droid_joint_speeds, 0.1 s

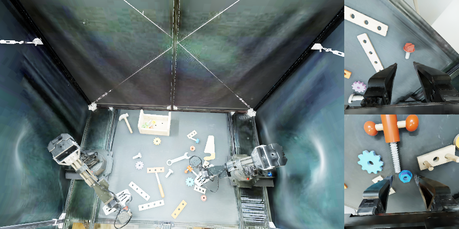R joints 11 -3 49 0 40 60, -55 -212 17, -1 6 -100, 67 -74 -5, 52. L joints -46 -7 40 1 49 3, -209 259 67, -9 -10 -99, -65 76 -2, 37. Camera -213 -5 1246, 44 0 -90, 3 -100 2

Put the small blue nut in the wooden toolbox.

[0.01, -0.02, 0.03, -0.01, -0.04, -0.01, 0.13, 0.00, 0.00, 0.00, 0.00, 0.00, 0.00, 0.39]
